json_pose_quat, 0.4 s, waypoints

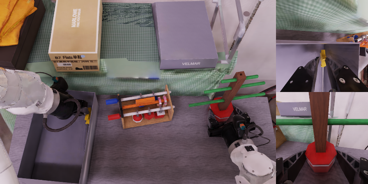R 422 -270 -67, 91 16 -38, 18 -98 0, 72. L 397 178 -45, 14 -48 -86, -7 -88 48, 21. Camera 24 3 876, 44 0 -90, 1 -100 0
{"right": {"position": [0.422, -0.270, -0.067], "rotation": [0.050, -0.827, -0.074, -0.555], "gripper": 0.072}, "left": {"position": [0.397, 0.178, -0.045], "rotation": [0.249, 0.965, -0.017, 0.078], "gripper": 0.021}}

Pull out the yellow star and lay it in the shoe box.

{"right": {"rotation": [0.050, -0.827, -0.074, -0.556], "gripper": 0.031}, "left": {"position": [0.396, 0.179, -0.046], "rotation": [0.248, 0.966, -0.017, 0.077]}}
